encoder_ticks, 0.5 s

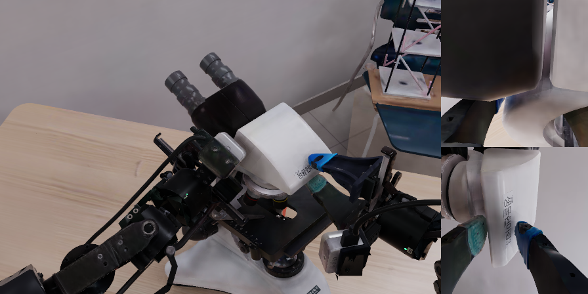R joints 29 41 -27 95 -43 18 34, 369 -38 338, 51 85 -11, 12 6 99, 24. L joints -29 -35 44 97 -17 13 24, 433 78 271, 93 -31 -21, -37 -84 -40, 31. Camera -4 -9 798, 63 15 -76, 23 -97 0
2374,2517,1735,3127,1558,2253,2437,24,1715,1651,2548,3148,1849,2197,2317,31

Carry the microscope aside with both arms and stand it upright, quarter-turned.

2304,2547,1768,3118,1564,2181,2442,0,1729,1668,2576,3162,1892,2225,2320,0
